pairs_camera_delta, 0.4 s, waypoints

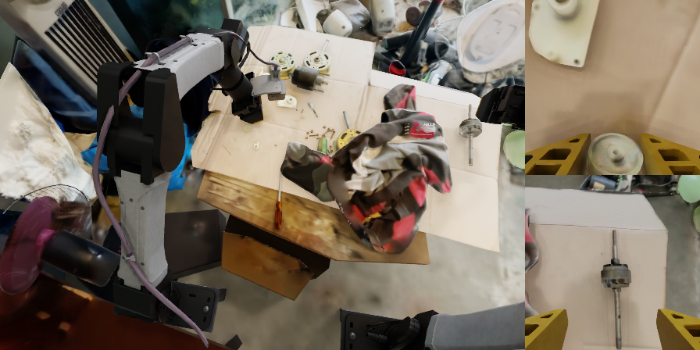R 470 -122 519, 23 -20 95, 96 23 -18, 57. L -10 -169 716, 43 33 84, 9 91 -40, 30. Camera 618, -8 -37 -92

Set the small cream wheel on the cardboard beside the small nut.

R: position x=+0 y=+0 z=+0 rotation rx=+0.1 ry=+0.0 rz=+0.0 grip=+1 | L: position x=+4 y=-18 z=-37 rotation rx=+3.0 ry=+1.3 rz=+1.0 grip=-11
